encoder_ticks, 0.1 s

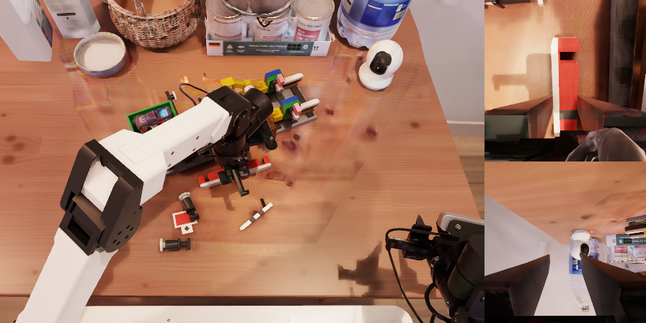R joints -9 23 25 -37 2 0, 212 -334 149, 80 -13 -58, 17 99 0, 32. L joints -41 136 114 -67 -1 30, 356 13 16, 2 1 -100, 94 35 2, 26. Camera 3 -4 784, 45 -2 -90, 2 -100 3
1941,2306,2335,1622,2075,2049,32,1580,3597,3348,1286,2039,2391,26

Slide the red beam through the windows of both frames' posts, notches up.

1941,2306,2335,1622,2075,2049,31,1581,3592,3355,1274,2039,2392,13
